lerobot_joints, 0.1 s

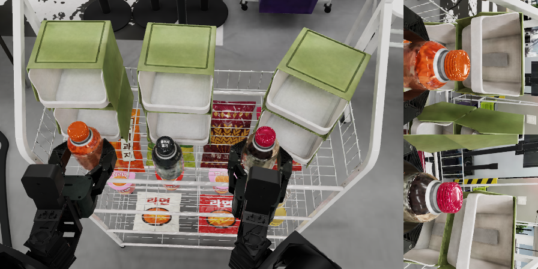R joints -6 -17 40 -104 -33 19 -56, 551 -103 119, 93 -16 -32, -17 -99 1, 60. L joints 11 24 -10 -115 29 26 22, 545 253 117, 94 3 -33, 3 -100 0, 60. Camera 234 7 775, 45 2 -89, 4 -100 0
{"right_j1.pos": -6.2, "right_j2.pos": -16.9, "right_j3.pos": 40.3, "right_j4.pos": -104.0, "right_j5.pos": -32.8, "right_j6.pos": 18.9, "right_j7.pos": -56.2, "right_grip.pos": 63, "left_j1.pos": 11.3, "left_j2.pos": 24.2, "left_j3.pos": -9.8, "left_j4.pos": -114.9, "left_j5.pos": 28.6, "left_j6.pos": 25.8, "left_j7.pos": 22.5, "left_grip.pos": 64}

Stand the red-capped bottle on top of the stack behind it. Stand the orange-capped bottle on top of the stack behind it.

{"right_j1.pos": -7.8, "right_j2.pos": -18.9, "right_j3.pos": 38.8, "right_j4.pos": -114.0, "right_j5.pos": -36.7, "right_j6.pos": 26.6, "right_j7.pos": -60.5, "right_grip.pos": 48, "left_j1.pos": 10.8, "left_j2.pos": 25.8, "left_j3.pos": -6.1, "left_j4.pos": -124.3, "left_j5.pos": 33.0, "left_j6.pos": 34.3, "left_j7.pos": 25.4, "left_grip.pos": 47}
